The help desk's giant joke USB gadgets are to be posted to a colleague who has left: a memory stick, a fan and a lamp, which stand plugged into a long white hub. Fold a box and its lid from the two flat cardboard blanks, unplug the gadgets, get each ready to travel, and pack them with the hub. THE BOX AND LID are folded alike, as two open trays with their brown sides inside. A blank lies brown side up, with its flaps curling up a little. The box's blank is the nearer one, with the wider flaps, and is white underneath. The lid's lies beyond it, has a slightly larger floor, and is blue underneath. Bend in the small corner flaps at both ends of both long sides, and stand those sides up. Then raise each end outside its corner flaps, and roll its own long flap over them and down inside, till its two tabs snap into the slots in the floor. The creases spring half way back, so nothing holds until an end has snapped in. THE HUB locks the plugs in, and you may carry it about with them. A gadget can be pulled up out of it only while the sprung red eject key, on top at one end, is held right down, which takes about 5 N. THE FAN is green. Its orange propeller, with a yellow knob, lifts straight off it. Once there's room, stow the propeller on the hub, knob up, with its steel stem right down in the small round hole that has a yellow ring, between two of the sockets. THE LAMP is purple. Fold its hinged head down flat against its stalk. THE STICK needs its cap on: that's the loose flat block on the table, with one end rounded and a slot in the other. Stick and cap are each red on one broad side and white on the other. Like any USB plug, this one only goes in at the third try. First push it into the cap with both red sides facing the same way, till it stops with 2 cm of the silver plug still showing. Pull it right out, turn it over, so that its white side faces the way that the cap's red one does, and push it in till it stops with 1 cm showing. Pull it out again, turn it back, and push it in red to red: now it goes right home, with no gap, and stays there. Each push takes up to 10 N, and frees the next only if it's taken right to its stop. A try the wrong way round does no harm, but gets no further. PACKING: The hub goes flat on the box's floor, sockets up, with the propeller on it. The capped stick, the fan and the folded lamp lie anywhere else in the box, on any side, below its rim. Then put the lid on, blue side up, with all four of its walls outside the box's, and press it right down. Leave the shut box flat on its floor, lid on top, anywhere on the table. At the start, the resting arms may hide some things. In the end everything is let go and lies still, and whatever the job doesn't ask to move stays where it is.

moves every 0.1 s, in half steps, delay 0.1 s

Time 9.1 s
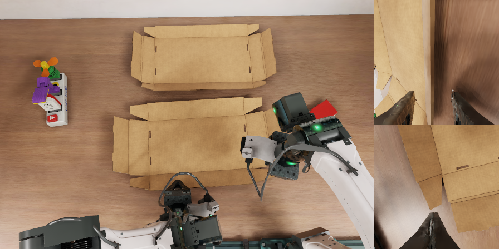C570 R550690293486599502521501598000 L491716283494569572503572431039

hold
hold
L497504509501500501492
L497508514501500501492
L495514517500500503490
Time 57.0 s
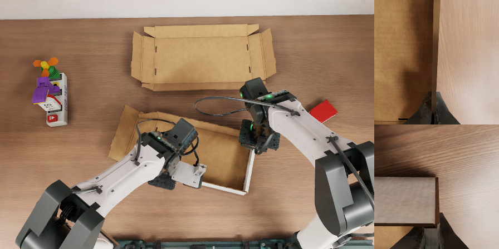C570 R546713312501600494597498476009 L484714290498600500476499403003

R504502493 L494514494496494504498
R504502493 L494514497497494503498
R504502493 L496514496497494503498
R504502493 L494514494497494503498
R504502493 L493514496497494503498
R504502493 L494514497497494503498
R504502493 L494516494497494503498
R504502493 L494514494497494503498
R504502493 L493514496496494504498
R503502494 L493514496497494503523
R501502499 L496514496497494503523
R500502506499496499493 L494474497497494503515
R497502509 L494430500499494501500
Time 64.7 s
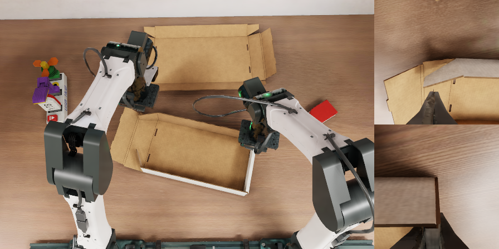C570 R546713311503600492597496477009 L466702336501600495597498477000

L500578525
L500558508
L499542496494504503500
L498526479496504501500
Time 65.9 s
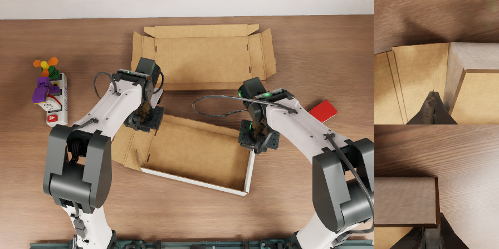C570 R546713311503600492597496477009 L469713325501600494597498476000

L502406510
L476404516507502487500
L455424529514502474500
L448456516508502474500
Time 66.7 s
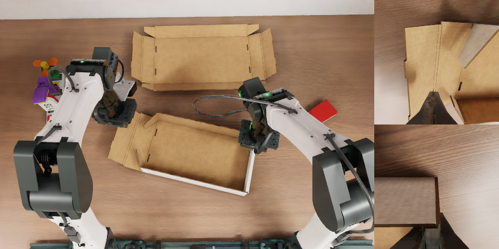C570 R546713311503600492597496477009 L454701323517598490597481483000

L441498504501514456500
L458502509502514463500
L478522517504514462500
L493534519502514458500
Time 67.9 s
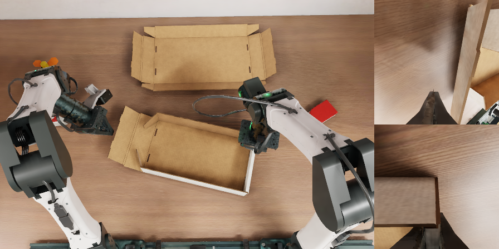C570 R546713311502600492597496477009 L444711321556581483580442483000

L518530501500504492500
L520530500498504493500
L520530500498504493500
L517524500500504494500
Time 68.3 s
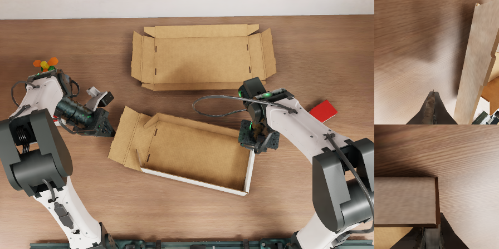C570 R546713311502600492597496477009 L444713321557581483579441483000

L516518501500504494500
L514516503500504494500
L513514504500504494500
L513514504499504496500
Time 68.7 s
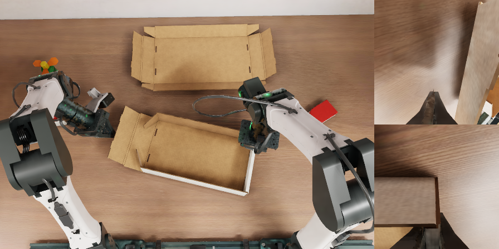C570 R546713311502600492597496477009 L445714320557580484579441483000

L513514504499504496500
L511516505501504496500
L511514505501504496500
L513514504499504496500
L513514504499504496500
L511514505501504496500
L511514505501504496500
L511514505501504496500
L513514504501504496500
L513512504500504497500
L511512503499504496500
L511512503499504496500
L511514505501504496500
L511512505501504496500
L511512505501504496500
L511512505500504497500
L511512505501504496500
L511514505501504496500
L511512505501504496500
L513512504500504497500
L513512504500504497500
L511512505500504497500
L511512505500504497500
L511512505501504496500
L511512505501504496500
L511512505501504496500
L511512505501504496500
L511512505501504496500
L511512503500504497500
L509508503
L504504501
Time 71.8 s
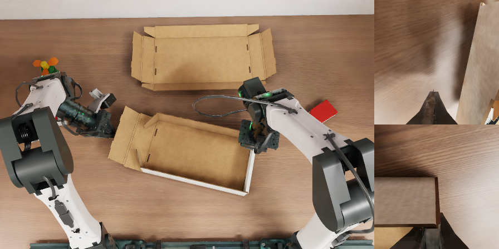C570 R546713311502600492597496477009 L446716321558580483578440483000

hold
hold
L517498497
L531494494
L541480489
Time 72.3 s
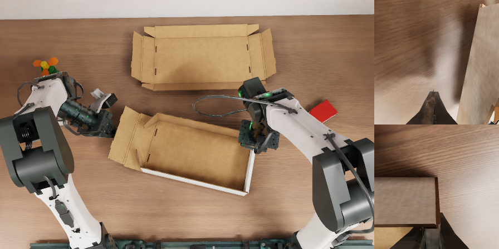C570 R546713311502600492597496477009 L447716321558580483578439482000

L539462491
L534448497
L534442499504496501500
L538446495
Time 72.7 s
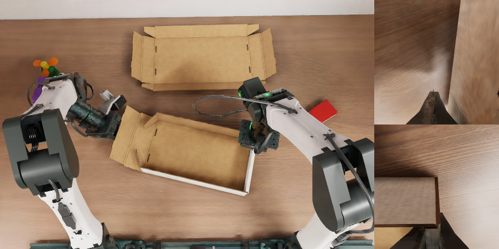C570 R546713311502600492597496477009 L454713319558579481577439481000

L542452491
L530462492
L517470494
L493486502
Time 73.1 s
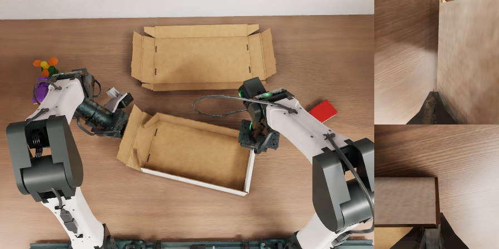C570 R546713311503600492597496477009 L459710318557580481577440481000

L479498505
L479498505
L477508506
L477516506
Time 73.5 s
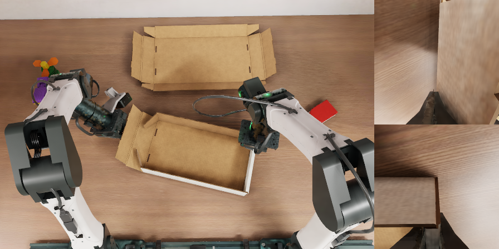C570 R546713311503600492597496477009 L457710318558579481577439481000

L479520507
L483518506
L489516506
L493516502
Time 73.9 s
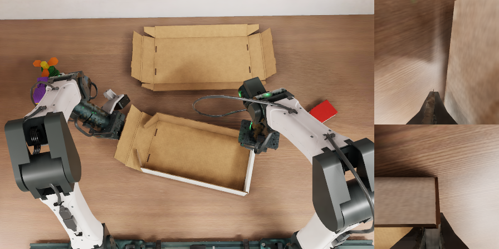C570 R546713311503600492597496477009 L456713319558579481577439481000

L494518497
L497520494
L497518494
L497512494
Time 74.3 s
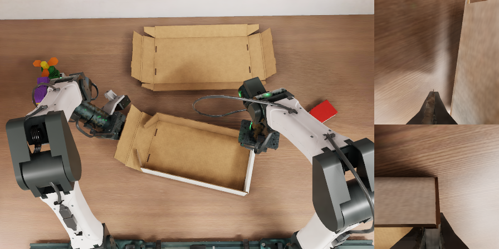C570 R546713311503600492597496477009 L456716319558579482577439481000

L497508497
L496504499
L496504499
L496502499
L496502499
L496502499
L496502499
L496502499
L496502499
L496502499
L496502499
L497502500
L497502500
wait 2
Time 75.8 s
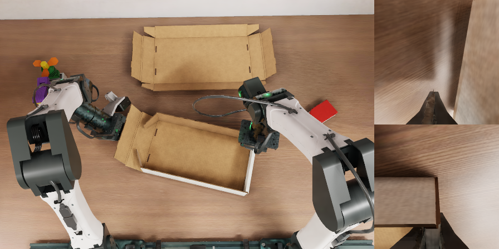C570 R546713311503600492597496477009 L456717318558579481577439481000

hold
L510498496
L524494493
L532484490502500507500
L537470494506500514500
L540458496509500520500
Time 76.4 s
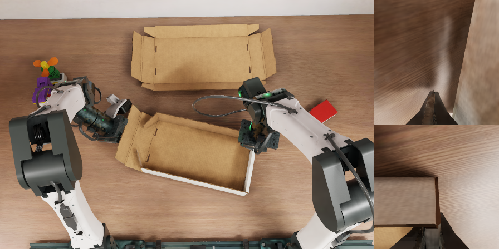C570 R546713311503600492597496477009 L459717317557580481578440483000

L534456497510500527500
L534460494509498528500
L535464492509498528500
L539468491509498528500
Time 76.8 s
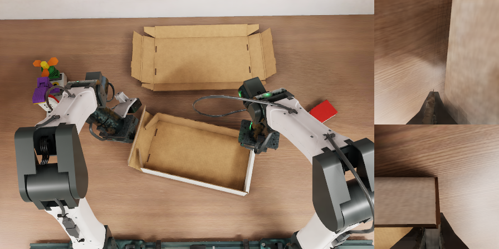C570 R546713311503600492597496477009 L463714316547587484585451480000

L542472491509498528500
L528476494506498520500
L514482497506496511500
L504466501506496508500
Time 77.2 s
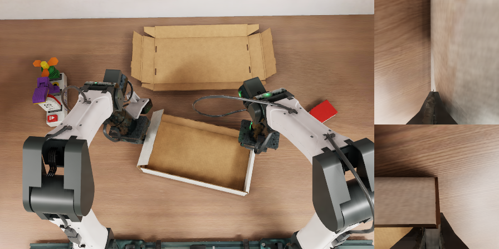C570 R546713311503600492597496477009 L468712315536592485590462478000

L503448500507498507500
L503432506509500508500
L505420515513502507500
L507434524516502504500
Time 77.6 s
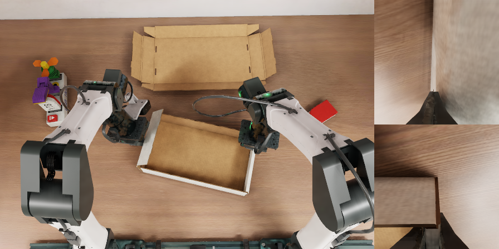C570 R546713311503600492597496477009 L467709313533593483591465481000

L509450522517502503500
L510464515513502501500
L510468513511502503500
L520468511513502504500
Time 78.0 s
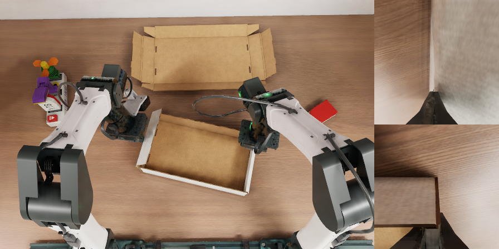C570 R546713311503600492597496477009 L467705314532594485592466480000

L531468508513502507500
L537472505511502503519
L534478502508502497519
L526488505507500493531
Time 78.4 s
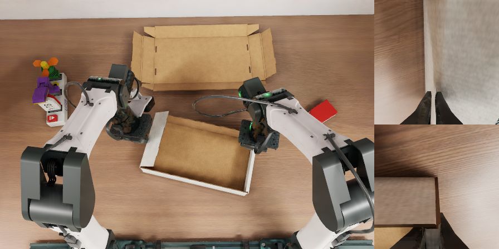C570 R546713311503600492597495477009 L469705314528595486593469479018

L528500502505502489519
L528508497504502490516
L527516490501502496508
L524518490503502508506
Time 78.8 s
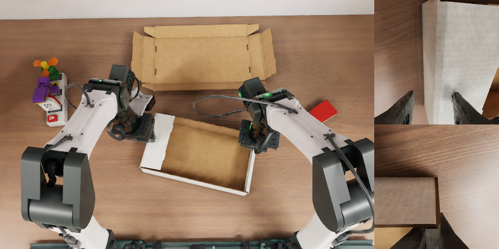C570 R546713311503600492597495477009 L471707315531594489592467478043

L521522490506502520500
L513524493506500531496
L500522494508498535495
L491516497508498532500
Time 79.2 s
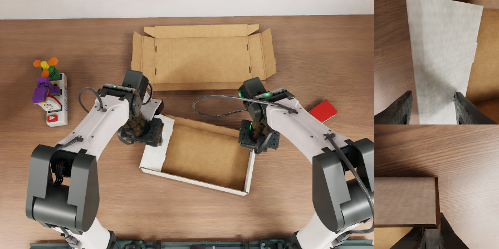C570 R546713311503600492597495477009 L475711314522597491594476475041

L484516499508496532483
L483516500508498532483
L486518500508498532492
L494514497505500524500
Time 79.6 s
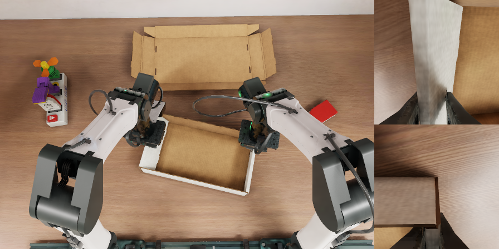C570 R546713311503600492597495477009 L473713314510599494596489475025

L490510499503498517484
L487506499503498511484
L493506496502500507483
L499504496500502503488
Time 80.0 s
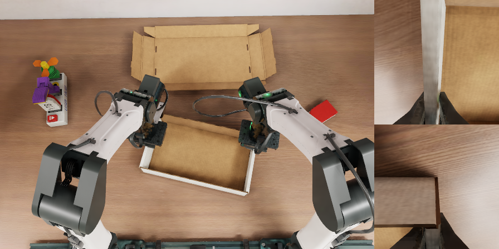C570 R546713311503600492597496477009 L471714315502600496597497477011

L501504493500502503492
L503504494500504503492
L503504494500502503492
L500504494
L500504494
L501504493
L503504494
L501504493
L500504494
L500504494
L501504493
L503504494500502503522
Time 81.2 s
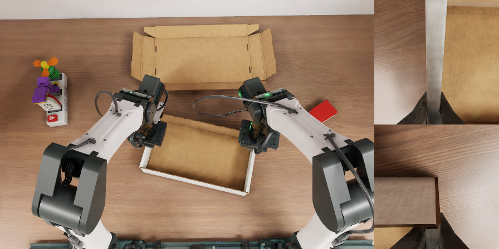C570 R546713311503600492597496477009 L471714315502600497597498477009

L501504493500502503522
L501504496500502503516
hold
hold
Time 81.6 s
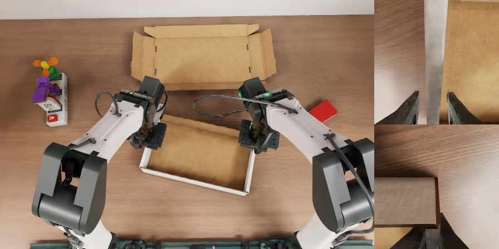C570 R546713311503600492597496477009 L471714314501600496597498477029

hold
L503468500
L503438500
L504410507
L506388528514502497500
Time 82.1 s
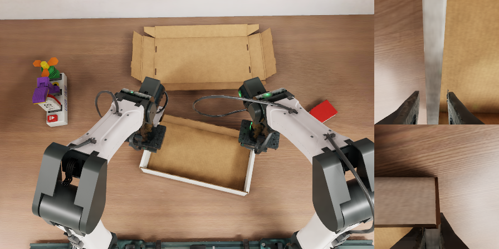C570 R546713311503600492597496477009 L470711311499599489597498476029

L503380531517502497500
L500390528515502495500
R518500498 L479404533520498497500
R535500498499502501493 L457412539523492497500
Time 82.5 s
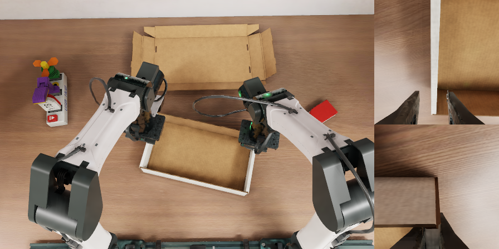C570 R546713311503600492597496477009 L470697314500600492597498476029

R538500495 L453424535521492498500
R545498496 L443434539524492498500
R547498498501498499493 L436444541525492500500
R551498499501498499493 L424448544525488500500
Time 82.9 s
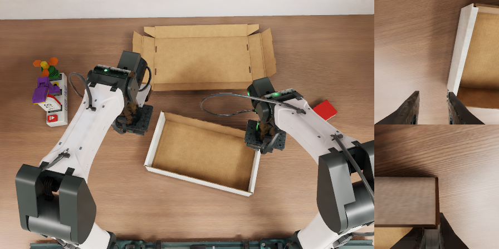C570 R550713311501600491597497475009 L463692317502600497598498482029

R554498499501498496493 L420446548527488501500
R554498499 L419444549530490501500
R554498499501498496493 L419442549530490501500
R554498499 L419442547528490502500
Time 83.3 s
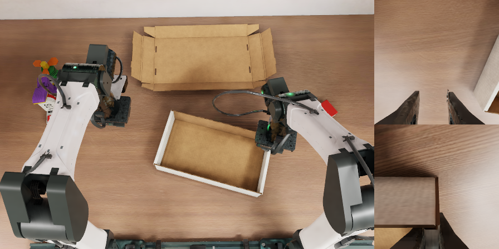C570 R557713310500600490596497473009 L450690323502600505600498492029

R555498500501498496493 L420440548528490502500
R555496500 L420442548528490502500
R555496500503498494493 L420446548528490502500
R554496499 L422450547527490501500
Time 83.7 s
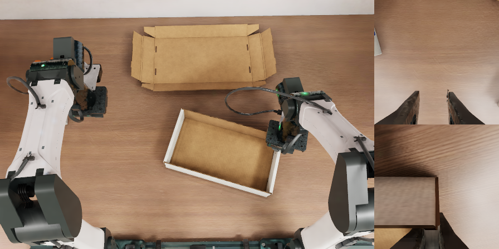C570 R564713310500600490596497471009 L436685329500599515600500500029

R554496499 L424454547523492500500
R555496500504498496493 L424458547521492498500
R557496502 L423462548521490498500
R555494500 L422462547523490500500
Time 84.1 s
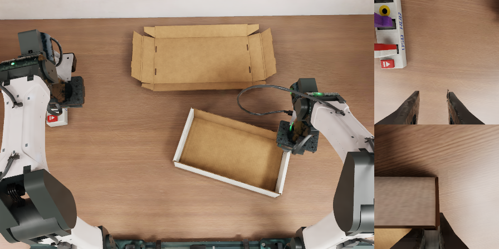C570 R571713309500600490595497469009 L423681335498597525600500509029

R540494502501496496493 L423466548520494500516
R524494504501494496493 L424472547517496500516
R516494504503494497493 L429476545514498500508
R514494505504496496493 L451478533511500500500
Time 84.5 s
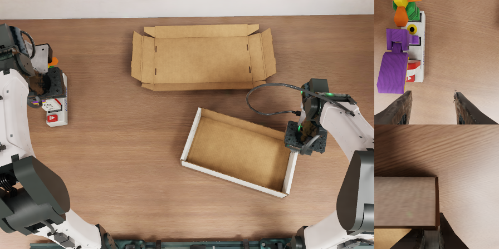C570 R575713309500600490595497468009 L408680342497595531599498516044

R514494505503496497493 L458478529510504501526
R513494504503496497493 L462476528510504501525
R513494504503496497493 L461480526507504501512
R511494505501496496493 L466482520506504500500
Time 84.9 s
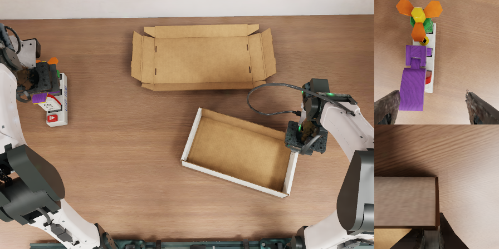C570 R576713309500600490595497469009 L402680346496594533599498516069

R511494505503496497493 L473484516506504500500
R511494505504496496493 L478480515507504501500
R511494505504496496493 L479480513507504501500
R511494505503496497493 L478480515507502501500
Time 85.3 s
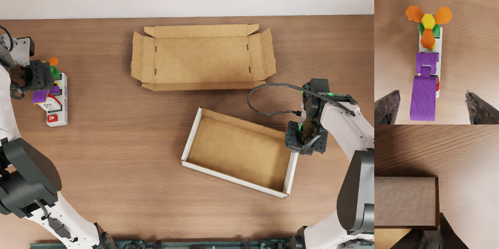C570 R576713309500600490595497469009 L399681348497594533599498516069

R511494505501496496493 L479482513
R511494505503496497493 L480482512
R511494505504496496493 L486480509
R511494505504496496493 L490480507
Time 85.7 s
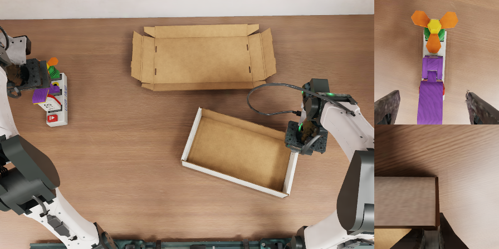C570 R576713309500600490595497469009 L396681349497594533599498516069

R511494505503496497493 L493478507
R511494505501496496493 L493478507
R511494505503496497493 L493480507
R511494505504496496493 L494480506
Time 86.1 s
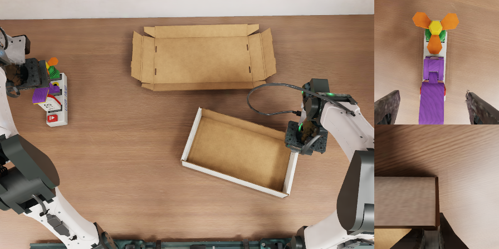C570 R576713309500600490595497469009 L396681349497594534599498516069

R511494505504496496493 L494480506
R511494505503496497493 L494480506
R511494505501496496493 L494480506
R511494505503496497493 L494480506
R511494505504496496493 L494480506
R511494505504496496493 L494484503
R511494505503496497493 L496492501
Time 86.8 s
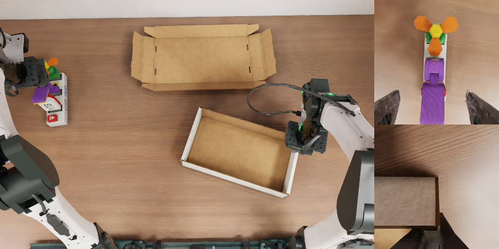C570 R576713309500600490595497469009 L395680350497594535599498515069

R511494505501496496493 L500496500
R511494505503496497493 L500496500
R511494505504496496493 L500496500
R511494505504496496493 L500496500
R511494505503496497493 L500496500
R511494505503496497493 L500496500
R511494505503496497493 L500496500
R511494505503496497493 L500496500
R511494505503496497493 L500496500
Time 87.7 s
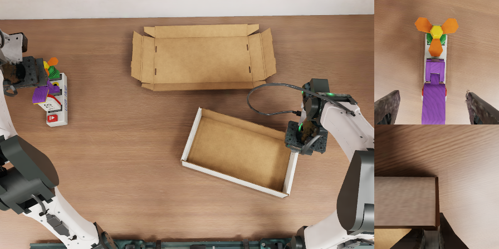C570 R576713309500600490595497469009 L395679350497593535599498515069

R510494504503496497493 L500496500
R507494504503496497493 L500496500
R506496506
R504496504
